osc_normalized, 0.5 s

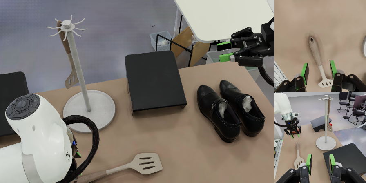R 473 -262 374, 26 92 -31, 96 -27 0, 42. L 357 196 115, 7 -14 -99, 99 -8 8, 50. Camera -10 93 857, 63 -14 -76, -22 -97 0

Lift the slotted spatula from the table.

[-0.001, -0.001, 0.003, 0.000, 0.000, 0.000, 0.05, -0.051, -0.028, -0.065, 0.024, 0.092, 0.154, -0.14]
